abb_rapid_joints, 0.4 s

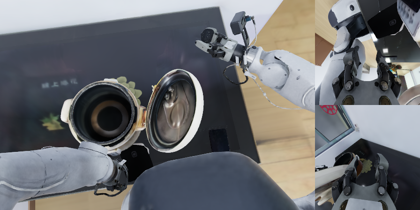R joints 32 -32 -43 -92 24 -30 -9, 565 -166 404, 59 80 -8, 73 -58 -36, 48. L joints -62 -77 78 -140 -162 17 -1, 174 164 197, -21 -19 -96, 92 -36 -13, 46. Camera 189 33 1027, 27 -4 -96, -15 -99 0
T_ROB_R: MoveAbsJ [32.2,-32.1,-43.3,-91.7,23.9,-30.0,-9.1], vmax, fine, tool0;
T_ROB_R: g_MoveTo 47.9;
T_ROB_L: MoveAbsJ [-61.9,-76.9,77.9,-139.6,-161.6,16.7,-1.1], vmax, fine, tool0;
T_ROB_L: g_MoveTo 45.5;

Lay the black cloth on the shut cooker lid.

T_ROB_R: MoveAbsJ [27.2,-30.2,-43.3,-90.9,17.8,-36.3,-17.8], vmax, fine, tool0;
T_ROB_R: g_MoveTo 56.5;
T_ROB_L: MoveAbsJ [-55.4,-77.8,72.9,-139.7,-168.6,9.9,6.6], vmax, fine, tool0;
T_ROB_L: g_MoveTo 46.0;
